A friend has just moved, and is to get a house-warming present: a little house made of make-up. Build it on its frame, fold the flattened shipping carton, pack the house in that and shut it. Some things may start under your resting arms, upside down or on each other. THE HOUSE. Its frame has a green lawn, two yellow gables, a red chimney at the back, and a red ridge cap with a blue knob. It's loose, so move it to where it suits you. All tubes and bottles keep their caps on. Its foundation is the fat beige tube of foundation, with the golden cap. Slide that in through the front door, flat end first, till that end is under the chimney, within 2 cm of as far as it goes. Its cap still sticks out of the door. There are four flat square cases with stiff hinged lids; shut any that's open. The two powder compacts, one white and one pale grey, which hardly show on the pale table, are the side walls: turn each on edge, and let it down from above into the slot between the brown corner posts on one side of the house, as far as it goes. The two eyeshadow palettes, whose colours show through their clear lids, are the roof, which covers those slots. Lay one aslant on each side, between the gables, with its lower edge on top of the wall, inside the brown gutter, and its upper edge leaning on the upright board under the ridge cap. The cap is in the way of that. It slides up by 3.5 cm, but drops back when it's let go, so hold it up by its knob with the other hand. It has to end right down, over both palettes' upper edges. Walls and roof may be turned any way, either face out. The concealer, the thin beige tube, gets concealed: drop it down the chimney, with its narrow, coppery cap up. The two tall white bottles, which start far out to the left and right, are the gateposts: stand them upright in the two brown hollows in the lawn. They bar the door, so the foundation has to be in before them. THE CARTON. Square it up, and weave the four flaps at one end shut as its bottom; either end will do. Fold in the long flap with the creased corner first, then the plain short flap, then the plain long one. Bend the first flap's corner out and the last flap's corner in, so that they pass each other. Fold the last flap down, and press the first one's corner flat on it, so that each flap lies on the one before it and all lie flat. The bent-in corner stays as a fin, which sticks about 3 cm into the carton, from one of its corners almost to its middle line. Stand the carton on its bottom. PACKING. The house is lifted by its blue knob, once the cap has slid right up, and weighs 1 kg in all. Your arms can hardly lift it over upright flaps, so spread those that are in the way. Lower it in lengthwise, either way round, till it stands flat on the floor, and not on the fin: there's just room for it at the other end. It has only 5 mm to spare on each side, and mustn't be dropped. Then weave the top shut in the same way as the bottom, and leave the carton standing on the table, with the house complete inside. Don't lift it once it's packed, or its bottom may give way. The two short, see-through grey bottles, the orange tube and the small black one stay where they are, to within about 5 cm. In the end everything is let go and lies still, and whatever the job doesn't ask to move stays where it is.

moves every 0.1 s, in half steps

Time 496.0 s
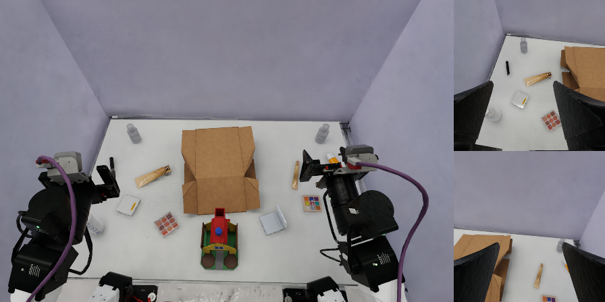C556 R548628343492488599600495507087 L408643336488516598599502512087

R495526503495502503482 L513528500494502496478
R487552506490504507482 L528554502488506493478
R484578508485506510486 L537580502482508491484
R487562504489506510500 L526560498487504491500
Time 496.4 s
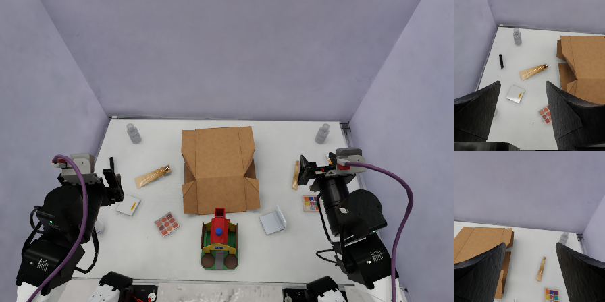C556 R546637344491495600600496508069 L413652337493524597600501506065

R495554503493510512481 L521558494488500488478
R497550499494514514482 L523556493489498487478
R492564502492514515487 L530572492485500487485
R495548503495512513500 L521556494488498490500
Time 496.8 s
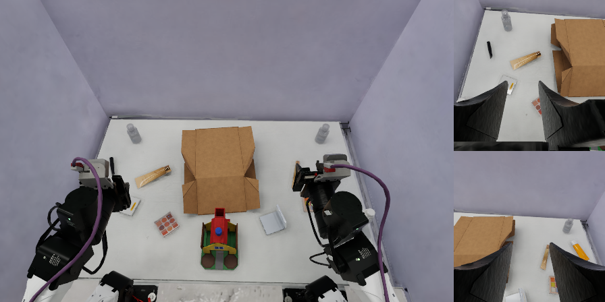C556 R544647344494502600600498506051 L417661337498531595600498503044

R498546501495514513482 L519556493488496490480
R497546499498516514482 L521558492489496492480
R492560497496516515487 L526574489487498491485
R494548496497514513500 L519556493490496494500
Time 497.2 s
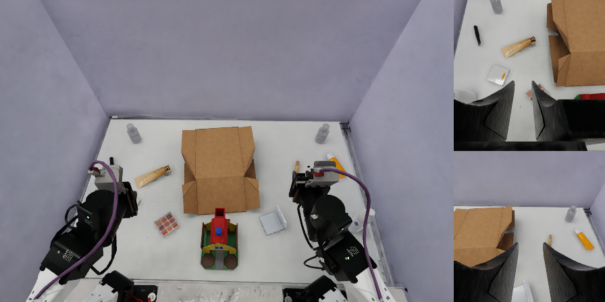C556 R541660344498509600600501502033 L423675335501541591600496500024

R498546496499516512483 L518554491492494493485
R499546494499516512483 L520554490492494493485
R495562494499516512487 L525570488488496495490
R497548495498514510500 L516552492493494495500
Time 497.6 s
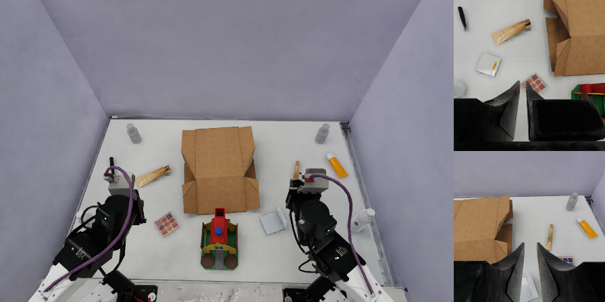C556 R539670343502514599600501498016 L427686333504549587600495498009

R499546494501516511492 L516550492493494495492
R500546491503516510493 L518554491494494496491
R496564488500518509495 L525570488492496497500
R499552489501516506500 L519554493495494498500
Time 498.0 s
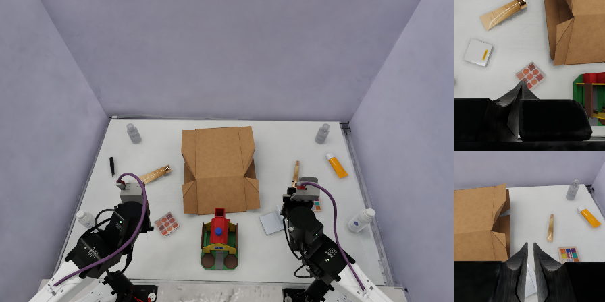C556 R538680342506518598600501494007 L430697330505556583600496496000

R503546487504518507494 L517550494496492497500
R505546487506518508494 L518550496498492496500
R503564483504518507500 L522566489497494499500
R505550487504516507500 L517552494499494498500
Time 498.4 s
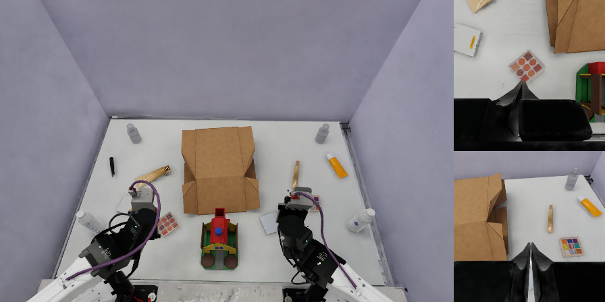C556 R537690339510519598599501490000 L434708327506562578600498495000

R507546488505518506500 L517550494500492500500
R506550486507518505500 L518548496502492499500
R506562481508518503500 L520558490500492500500
R507554483505516502500 L514550493500492500500
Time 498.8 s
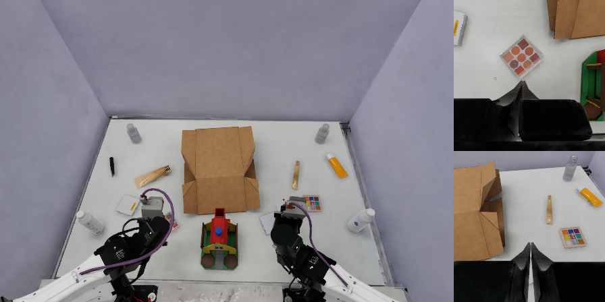C556 R537700336514519597599499486000 L437718323505566575600500493000

R511540486508516503500 L506524504505490497500
R511528490510516506500 L504498512509490496500
R510530488511516504500 L501486515513490494500
R510528488508514503500 L500484513511492495500
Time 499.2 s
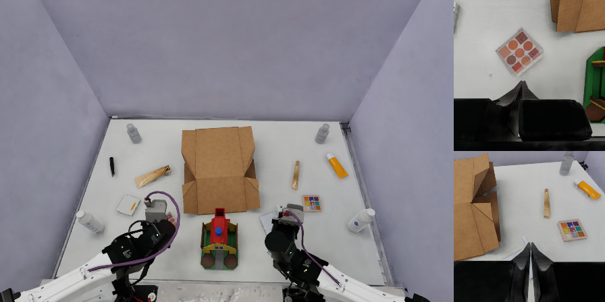C556 R537706335517518597598498483000 L437722323503568573600501495000

R509520491508512503500 L500486513510494497500
R512514492509512505500 L499486512510494497500
R512512492509512505500 L499488512510494497500
R509514491506510504500 L498488510510494497500
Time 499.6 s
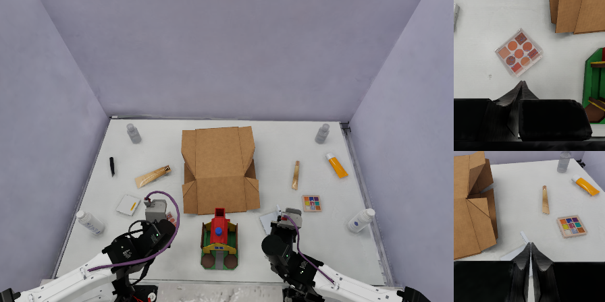C556 R537709334520517597598498480000 L438722323504567574600500495000

R509514491506510504500 L496488511510494497500
R510516493505510502500 L496488511508494498500
R511510495505508502500 L496488511508494498500
R511504495505508502500 L496488511508494498500
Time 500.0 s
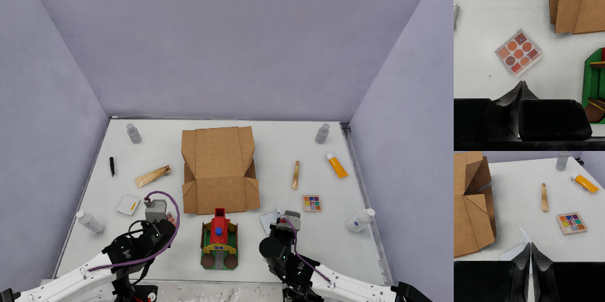C556 R537712333521516596598497479000 L438722323504567574600500495000

R509498496505506502500 L496488511508494498500
R509498496505506502500 L496488511508494498500
R509498496505506502500 L496488511508494498500
R510500497503506501500 L497490508508496498500
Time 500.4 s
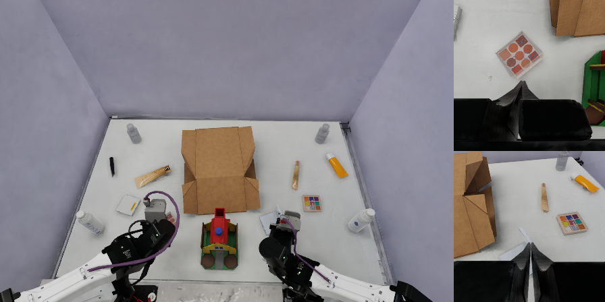C556 R537712333521516596598498479000 L437721324503566575600500496000

R510498497503506501500 L498492505506496499500
R510500497503506501500 L499496503
R510498497503506501500
R510500497503506501500
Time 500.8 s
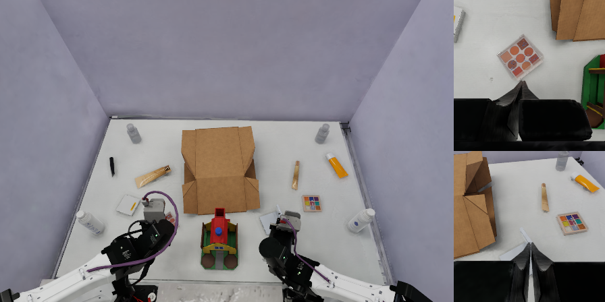C556 R537712333521516596598498478000 L437720324502564577600499498000

R510498497503506501500
R510500497503506501500
R510500497503506501500
R510500497503506501500
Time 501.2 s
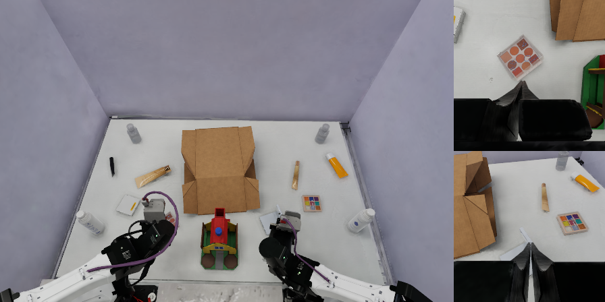C556 R537712333521516596598499478000 L437720324502564577600499498000

R510498497503506501500
R510498497502506499500
R509500496
R509500496
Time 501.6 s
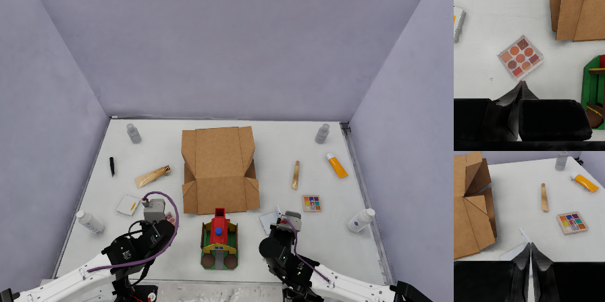C556 R537712333522516596597500478000 L437720324502564577600499498000

R507500496
R507500496
R507500496
R507500496
R507500496
R507500496
R507500496
R507500496 L503510525
R505500497 L509522549
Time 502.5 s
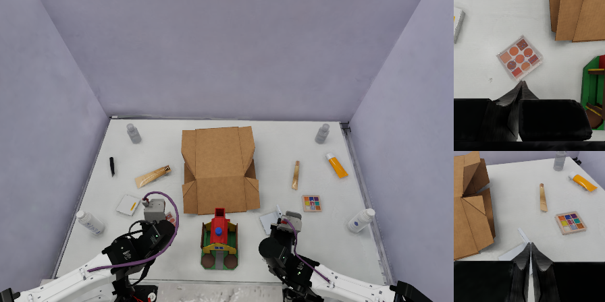C556 R538712333523515596597499477000 L437721325501563577600499499000

R504500498 L511534559
L518544558
L523542538500510496500
L526534525505510491500
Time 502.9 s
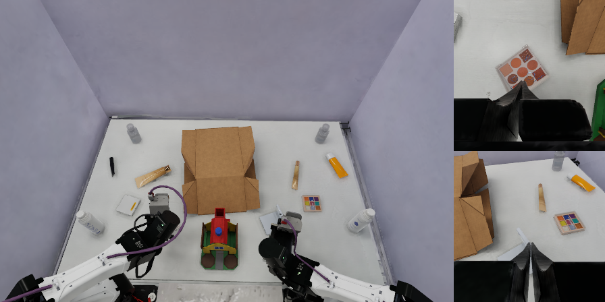C556 R538712333524515596597499476000 L437729332497565576600503502000

L523520515504510489500
L522522505500508491500
L521522496497508495500
L521526492497508495500
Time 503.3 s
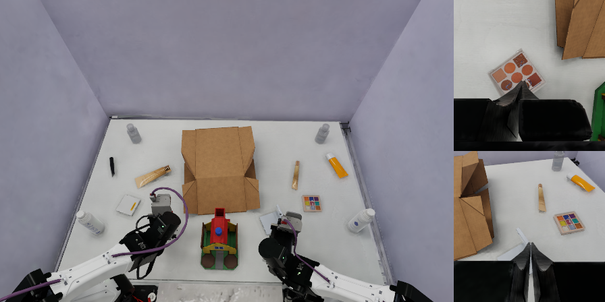C556 R538712333524515596597499476000 L438732334499563578600501501000

L515526490496508497500
L514524488496506497500
L512522492496504497500
L510522493
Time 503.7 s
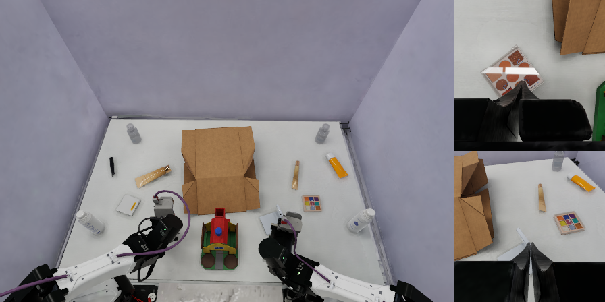C556 R538712333524515596597499476000 L440735333501563578600501499000

L507524492
L507520492
L505514493
L503514492493502499500
